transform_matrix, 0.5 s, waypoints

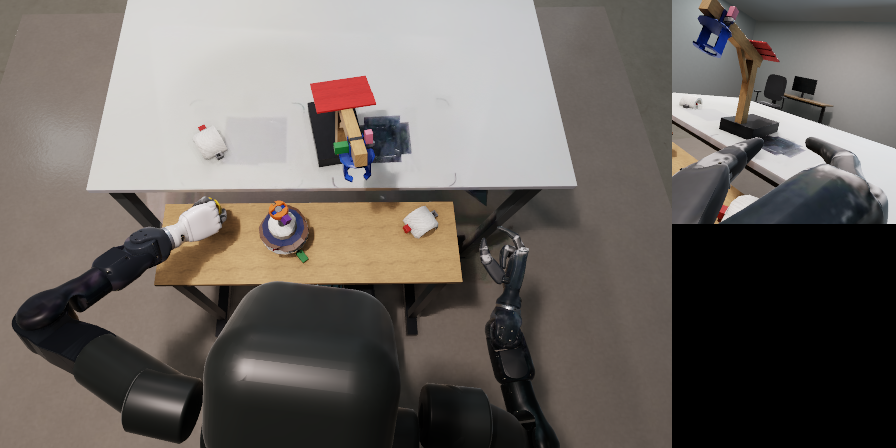R 380 -377 146, 77 62 14, 58 -78 22, 34, tips -1 87 169, 6 141 174, -6 102 117, -26 105 118, -44 107 116. L 459 310 15, 70 13 -70, 19 -98 0, 68, tips -6 63 181, -5 149 188, 9 98 122, 27 101 123, 45 104 119. Camera 12 -37 1085, 37 1 -93, 4 -100 0
right matrix: -0.250 0.580 0.775 0.380 0.089 -0.783 0.615 -0.377 0.964 0.223 0.144 0.146; gripper: 0.034; thumb: -0.001 0.087 0.169; index: 0.006 0.141 0.174; middle: -0.006 0.102 0.117; ring: -0.026 0.105 0.118; little: -0.044 0.107 0.116
left matrix: 0.690 0.189 0.699 0.459 0.135 -0.982 0.133 0.310 0.712 0.003 -0.703 0.015; gripper: 0.068; thumb: -0.006 0.063 0.181; index: -0.005 0.149 0.188; middle: 0.009 0.098 0.122; ring: 0.027 0.101 0.123; little: 0.045 0.104 0.119

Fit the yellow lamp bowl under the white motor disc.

right gripper: 0.040
left matrix: 0.574 0.581 0.578 0.461 0.407 -0.814 0.414 0.320 0.711 -0.002 -0.703 0.073; gripper: 0.022
